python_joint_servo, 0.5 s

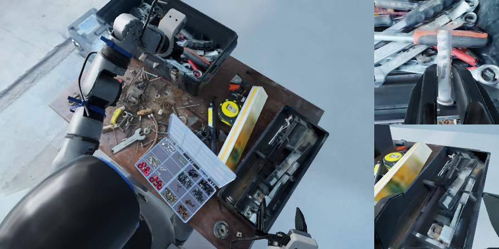R joints 5 -20 -56 -35 15 53 71, 228 -277 143, 89 36 -27, 36 -93 -4, 82. L joints -97 47 -37 53 -74 81 16, 430 196 182, 61 -5 -79, -2 -100 5, 14. Camera 116 -68 680, 26 19 -95, 60 -80 0
right.servo_j([0.080, -0.356, -0.985, -0.604, 0.258, 0.922, 1.245])
right.gripper.move(0.082)
left.servo_j([-1.691, 0.824, -0.637, 0.928, -1.295, 1.408, 0.280])
left.gripper.move(0.014)

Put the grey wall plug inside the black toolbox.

left.servo_j([-1.757, 0.771, -0.679, 1.021, -1.238, 1.387, 0.272])
left.gripper.move(0.000)
